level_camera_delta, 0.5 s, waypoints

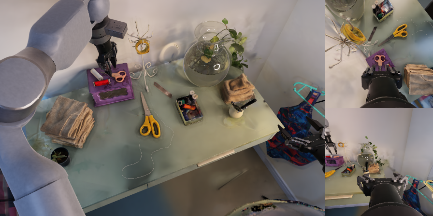R 425 717 395, -29 26 92, 95 0 30, 102. L -181 713 603, 4 100 8, -28 9 -96, 40. Camera 846, 0 85 53, 100 0 0

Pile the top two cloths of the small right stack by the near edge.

L505474485501501502480
